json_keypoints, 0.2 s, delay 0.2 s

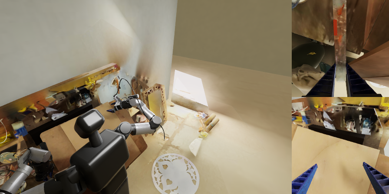R 341 -420 275, 90 35 -27, 37 -93 4, 103. L 315 238 54, 16 4 -99, 28 -96 0, 25. Camera -577 348 1082, 47 -72 -52, -84 -55 0
{"right": {"points": [233.5, -462.1, 307.6, 318.0, -362.9, 272.8, 364.1, -477.3, 277.2]}, "left": {"points": [295.3, 233.2, 172.5, 321.3, 216.8, 54.4, 308.6, 260.2, 54.2]}}

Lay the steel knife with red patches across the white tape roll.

{"left": {"points": [336.4, 217.9, 174.3, 358.2, 226.8, 56.2, 343.4, 240.2, 56.1]}}
